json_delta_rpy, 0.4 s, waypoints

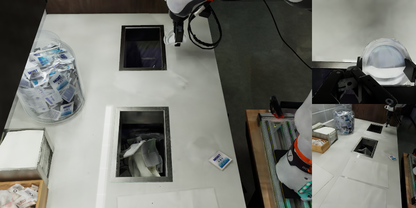R 397 -491 82, 2 -6 -100, -7 100 -6, 66. Camera 442 521 901, 2 -64 -77, -100 -4 0

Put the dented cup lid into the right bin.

{"arm": {"position": {"x": 123.7, "y": -15.3, "z": -20.0}, "rotation": {"roll": -5.4, "pitch": 0.3, "yaw": -1.5}, "grip": 0.30}}
